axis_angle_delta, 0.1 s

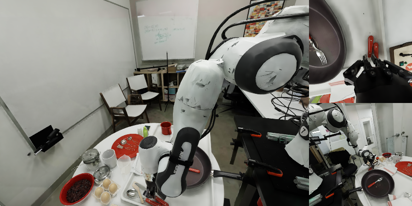R 574 162 35, -1 -1 -100, 28 96 -1, 24. Camera 400 492 712, 33 -83 -44, -94 -33 -8

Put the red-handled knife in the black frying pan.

position: 0.5 0.0 -0.9; rotation: 0.37 -0.41 0.83 0.9; gripper: 2.4
